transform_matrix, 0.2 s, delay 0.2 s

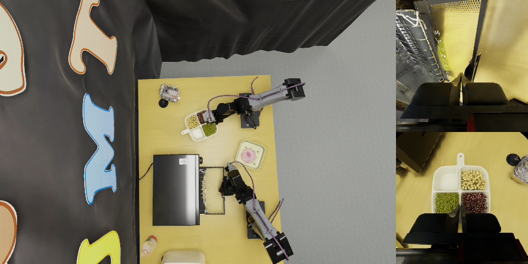R 232 -242 69, 78 30 -55, 35 -94 0, 4. L 180 135 60, 50 -10 -86, -86 2 -51, 0. Camera 294 -48 1384, 0 -11 -99, -100 4 0
right matrix: 0.517 0.355 0.779 0.232 0.195 -0.935 0.296 -0.242 0.833 -0.001 -0.553 0.069; gripper: 0.004
left matrix: -0.072 -0.860 0.505 0.180 -0.994 0.023 -0.103 0.135 0.077 -0.510 -0.857 0.060; gripper: 0.000

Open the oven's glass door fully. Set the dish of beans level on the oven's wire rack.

right matrix: 0.530 0.340 0.777 0.208 0.181 -0.940 0.288 -0.235 0.828 -0.012 -0.560 0.084; gripper: 0.000
left matrix: -0.062 -0.867 0.495 0.180 -0.994 0.011 -0.104 0.145 0.085 -0.499 -0.863 0.088; gripper: 0.013
